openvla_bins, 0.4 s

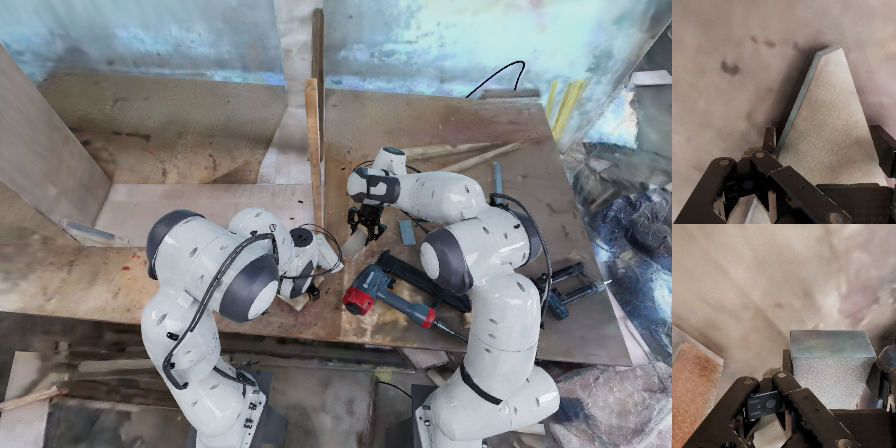R 84 50 1237, -23 76 61, 80 51 -32, 55. L -99 217 1208, -2 54 84, 54 71 -44, 74. Camera 1141, 1 -54 -84

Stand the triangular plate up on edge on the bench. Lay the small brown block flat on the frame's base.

128 128 128 128 128 128 43 111 105 111 130 140 127 97
